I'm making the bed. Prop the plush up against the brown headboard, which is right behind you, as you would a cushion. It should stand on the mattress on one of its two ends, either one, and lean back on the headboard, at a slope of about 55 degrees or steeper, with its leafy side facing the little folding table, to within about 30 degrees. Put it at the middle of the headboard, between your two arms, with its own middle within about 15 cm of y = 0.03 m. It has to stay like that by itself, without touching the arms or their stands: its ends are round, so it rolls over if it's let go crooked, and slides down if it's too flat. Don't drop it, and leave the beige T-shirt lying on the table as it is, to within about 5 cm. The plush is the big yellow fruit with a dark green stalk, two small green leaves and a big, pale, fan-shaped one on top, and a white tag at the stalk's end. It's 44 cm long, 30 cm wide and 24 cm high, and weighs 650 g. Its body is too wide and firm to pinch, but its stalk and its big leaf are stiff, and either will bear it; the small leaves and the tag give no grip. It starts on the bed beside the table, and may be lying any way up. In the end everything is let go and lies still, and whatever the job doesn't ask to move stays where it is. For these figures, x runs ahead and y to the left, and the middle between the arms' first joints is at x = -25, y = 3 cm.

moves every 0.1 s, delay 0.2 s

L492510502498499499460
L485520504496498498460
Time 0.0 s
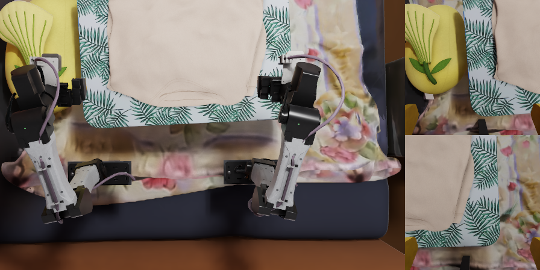C591 R553802282499588547600500502094 L403802280502589546600499499094

L475535507493497496478
L470543509492498494495
L465551510491498492500
L464555510492499491500
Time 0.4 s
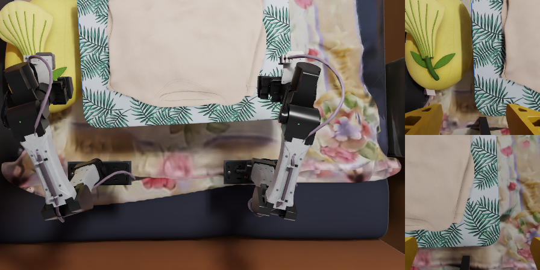C591 R553802282499588547600500502094 L396810281501591541600497504051

L463558509492499490500
L463559508493499490500
L463559507494499490500
L464559506494499490500
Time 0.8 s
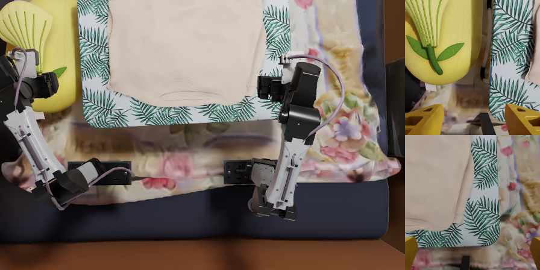C591 R553802282499588547600500502094 L381829283506595530599490511050

L464560505494498490500
L464560505495498490500
L467556503496498491500
L469551504498498492500
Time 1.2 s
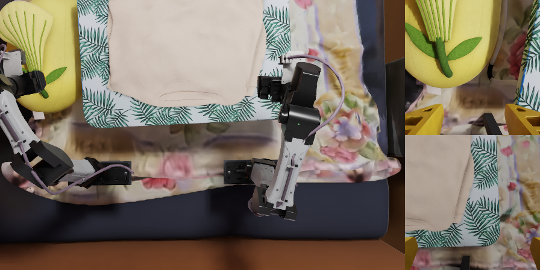C591 R553802282499588547600500502094 L367850284514597522597482517050

L473539506500498494500
L476530509502499495500
L483513511504499498500
L489501511505500499500
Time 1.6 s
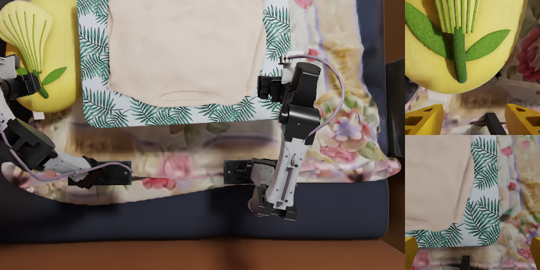C591 R553802282499588547600500502094 L358870282522596514594475523050

L494494511505500500500
L494494511505500500500
L495495509504500500500
L495495509504500500500
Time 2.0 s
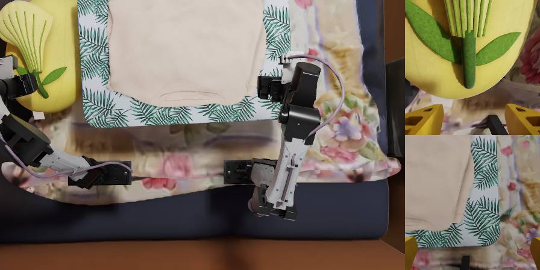C591 R553802282499588547600500502094 L356873283523596515594474523050

L496496507504500500500
L498499504
hold
hold
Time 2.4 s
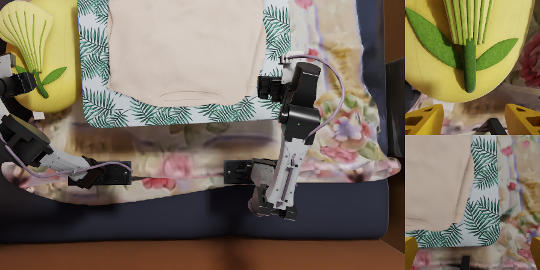C591 R553802282499588547600500502094 L355871285523596518594474522050

hold
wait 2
L499508502
L499516504
L503527504499500498500
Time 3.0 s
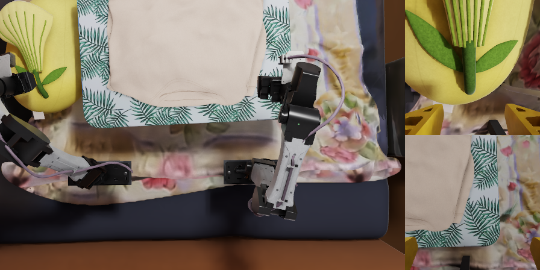C591 R553802282499588547600500502094 L354872285523596519594473522050

L508535504498500497500
L512535502497500496500
L516533498496499496500
L520530497496499496500
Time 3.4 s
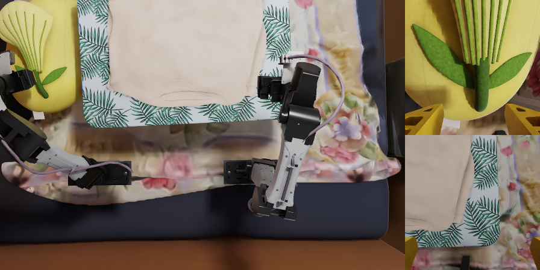C591 R553802282499588547600500502094 L351879289521595522594475521050

L521529498496500496500
L520526497496500496500
L519524495496499496500
L518519494496499496500
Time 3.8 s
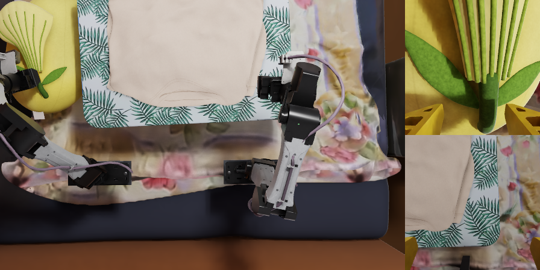C591 R553802282499588547600500502094 L353887290521595522594474521050

L517516494496499496500
L516513494496500496460
L515510494496500497460
L511509492496499499472
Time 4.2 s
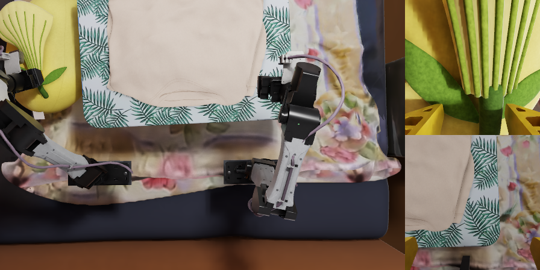C591 R553802282499588547600500502094 L354891291523595522594473521039

L508510490495499499481
L508510490495499499482
L508510490495499499482
L508500492494498500490
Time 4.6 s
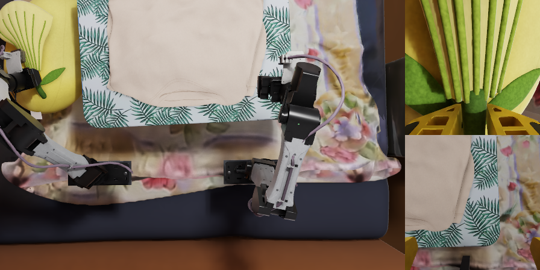C591 R553802282499588547600500502094 L355891292524594523594471520018

L507491493493497501490
L505477498491494503490
L501464504490491505490
L495450514489486510490
L489440520489483514490
L483433525489480518490
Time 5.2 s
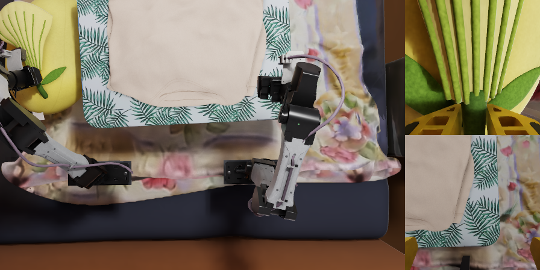C591 R553802282499588547600500502094 L358887292525595516592471525018

L478429528491479520490
L477433530494479519490
L481439532496481518490
L490458524499487513490
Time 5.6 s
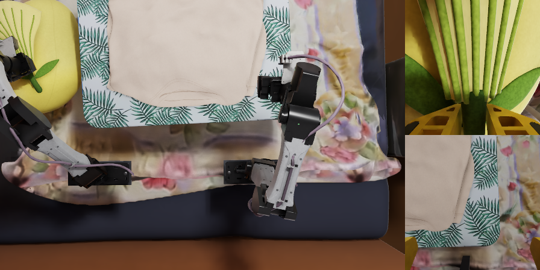C591 R553802282499588547600500502094 L355871296514599500589487543018

L496474515502492509490
L499483507502496506490
L499484504501498505490
L498483505502499505490
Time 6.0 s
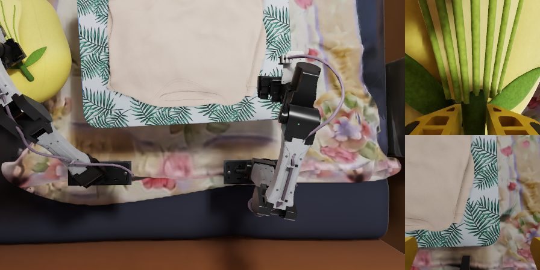C591 R553802282499588547600500502094 L352862302505600497584497553018

L497481506503499506490
L497481507504499506490
L497484505504500505490
L498486503503500503490
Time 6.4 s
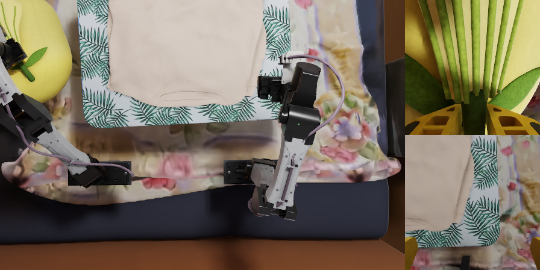C591 R553802282499588547600500502094 L352862302505600495584498555018

L498486502503500503490
L498487502503500502490
L499488501503500502490
L499490501
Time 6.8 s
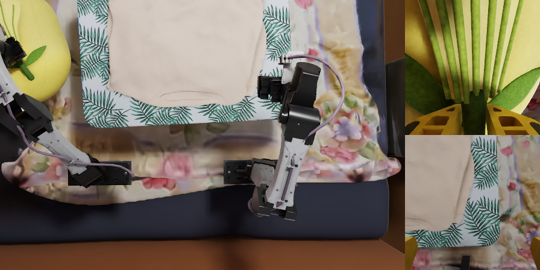C591 R553802282499588547600500502094 L352861303503600496584500555018

L500493500
hold
L501503499
L501506498
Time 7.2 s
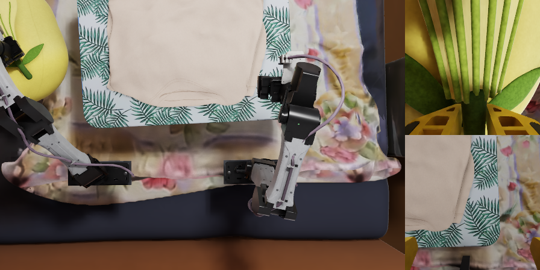C591 R553802282499588547600500502094 L351857304501600499584500555018

L501506498
L498498492499496496490
L496490484500491494490
L494476475503484490490
L489463468506478488490
L494448464511472487490
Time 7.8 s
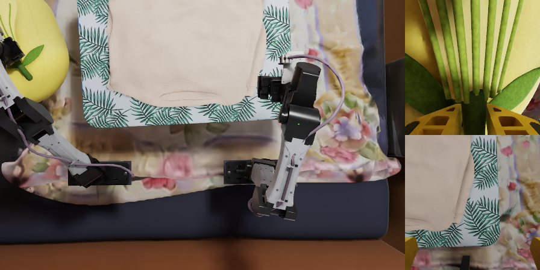C591 R553802282499588547600500502094 L352857301504600497582498557018

L502441463513470485490
L524438467516470482490
L544441470518472478490
L562446477518476476490
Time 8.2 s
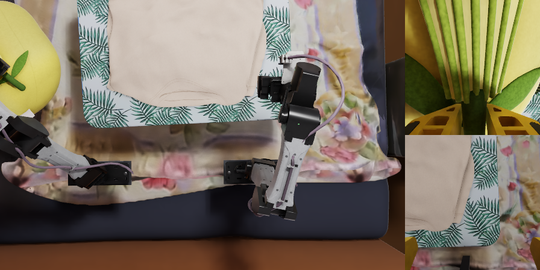C591 R553802282499588547600500502094 L348840288511599509562486577018

L573448484519480476490
L578451490519485478490
L581454493518489480490
L585458493516495481490
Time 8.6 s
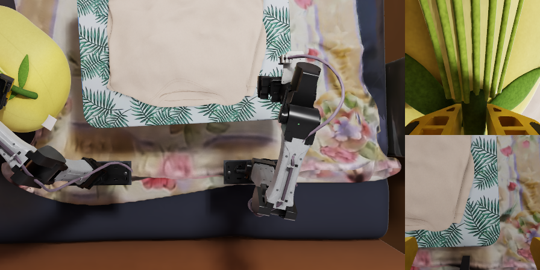C591 R553802282499588547600500502094 L364820277516594529538467586018

L587462493515498482490
L586467489512502483490
L584470486510504483490
L582476480507508484490
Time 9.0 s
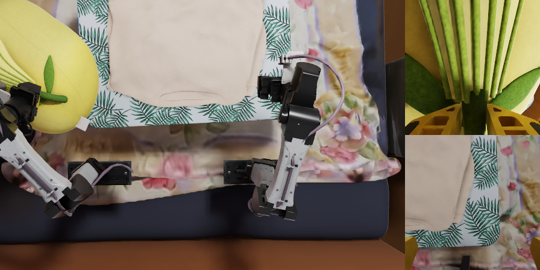C591 R553802282499588547600500502094 L391804272518587546531450581018

L581481475503510484490
L577487467500514485490
L573491462497516486490
L564495455493519487490
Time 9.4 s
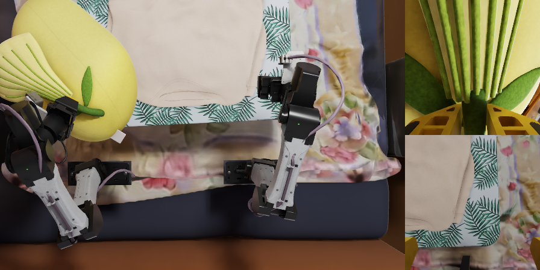C591 R553802282499588547600500502094 L418793262529579555535438570018

L559497450491521489490
L550497447488524490490
L544497445487525491490
L534496446486525493490
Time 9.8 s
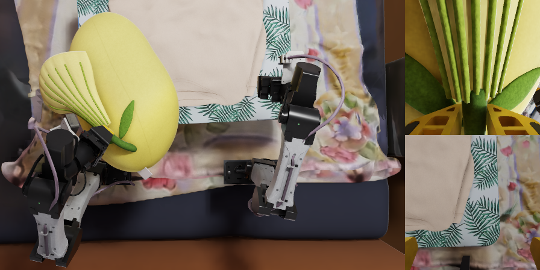C591 R553802282499588547600500502094 L441788242552573543546433558018

L529495447485526495490
L523495451485525497490
L519495451485525499490
L518497455485524502490
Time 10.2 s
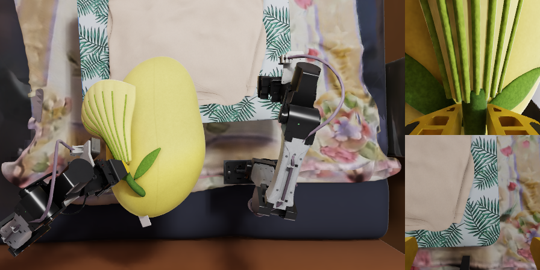C591 R553802282499588547600500502094 L450787219570571512559434547018

L517499456484524504490
L519504460484522507490
L521510460483523510490
L524519464481523513490
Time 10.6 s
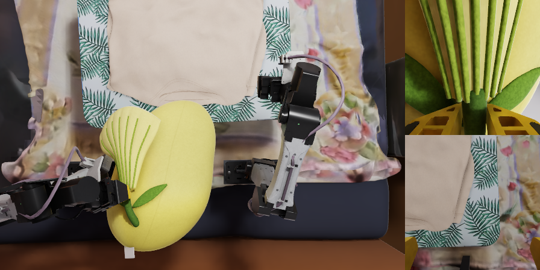C591 R553802282499588547600500502094 L450786203569570483570440538018

L526526467480523515490
L527533471479523516490
L526535475478522516490
L526538480477521515490
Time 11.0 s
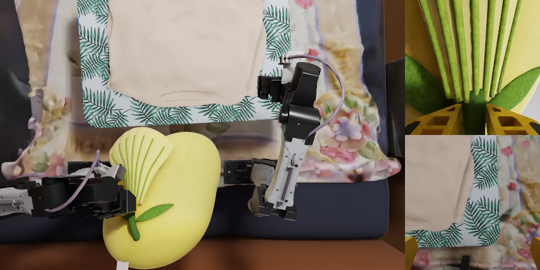C591 R553802282499588547600500502094 L454792195556573460583454533017

L526538483475520514490
L533539487473519514490
L540537490472518513490
L549536492473516513490
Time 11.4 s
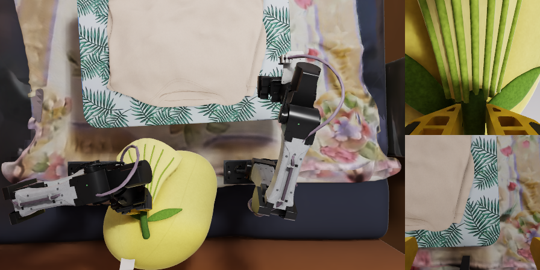C591 R553802282499588547600500502094 L459807192534575443594476525017

L553535494475513512490
L551536493477507514490
L549536492479502517490
L548536491481497519490
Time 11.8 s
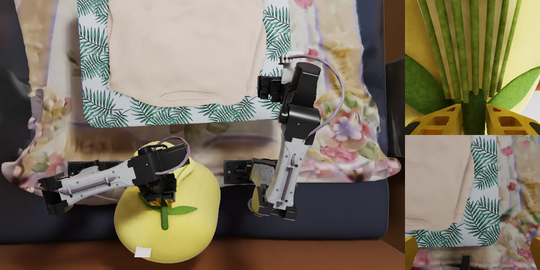C591 R553802282499588547600500502094 L473822195513572431599494512017

L546539489483494520490
L542538484483487523490
L539537480482482526490
L532527477482479526490
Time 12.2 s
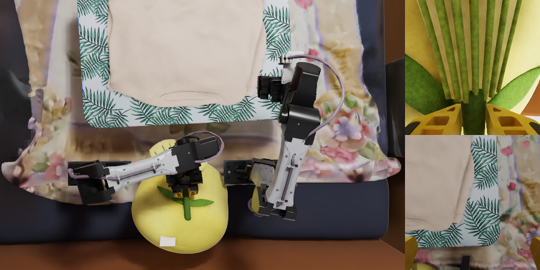C591 R553802282499588547600500502094 L487838197503570429599507511017

L525519476481477525490
L517510476480479523490
L510508476479481523490
L501508478479486522490
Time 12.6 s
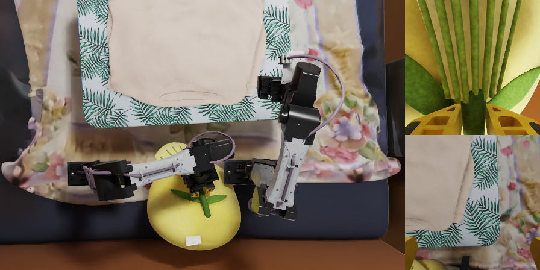C591 R553802282499588547600500502094 L499848196507571430595517526017

L496509480480491519490
L493508482481494517490
L493508482481495515490
L493507482481496514490
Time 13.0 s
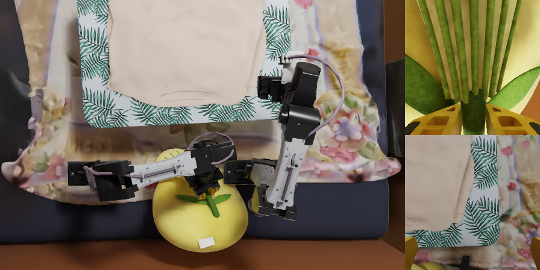C591 R553802282499588547600500502094 L502848195511570429590523536017

L493507482481496513490
L494504483482497511490
L496498485484497508490
L501491487487497503490
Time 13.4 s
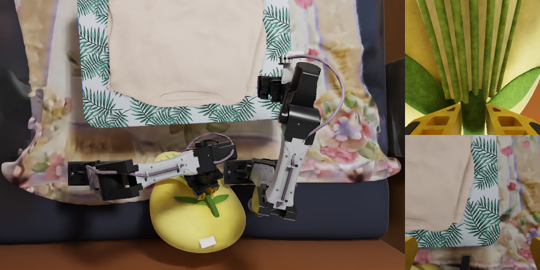C591 R553802282499588547600500502094 L500851194507567426588531536017

L504488489489498499490
L503489491491498499490
L503491494493499499490
L502494496495499499490
